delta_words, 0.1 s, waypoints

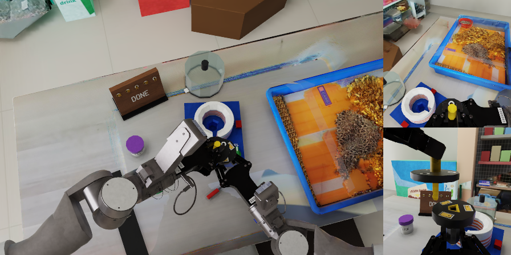R 73 840 249, -59 -1 81, 81 0 59, 20. L 54 715 236, 73 45 51, 58 -1 -81, 13. Camera 985, 0 93 36, 100 0 0

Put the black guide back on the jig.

R right 0 tipaway 0 close 20 L right 14 down 2 away 8 tipaway 1 tipright 1 close 13
